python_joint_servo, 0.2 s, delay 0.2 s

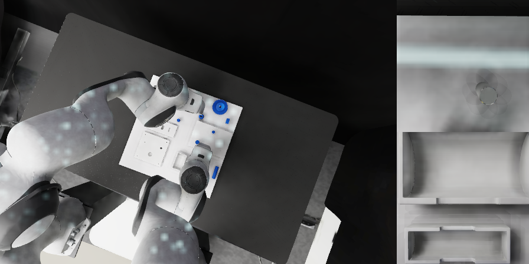R joints 29 16 -8 -159 23 174 -46, 350 -153 33, 0 0 -100, 100 0 0, 60. L joints -17 41 -8 -109 9 149 14, 565 -7 24, -1 0 -100, 1 -100 0, 8. Camera 448 -132 910, 4 2 -100, 35 -94 0
right.servo_j([0.500, 0.276, -0.135, -2.779, 0.398, 3.044, -0.806])
right.gripper.move(0.060)
left.servo_j([-0.294, 0.713, -0.135, -1.901, 0.163, 2.601, 0.250])
left.gripper.move(0.008)

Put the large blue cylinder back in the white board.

right.servo_j([0.472, 0.297, -0.105, -2.770, 0.416, 3.057, -0.821])
right.gripper.move(0.019)
left.servo_j([-0.305, 0.718, -0.127, -1.910, 0.171, 2.620, 0.237])
left.gripper.move(0.000)
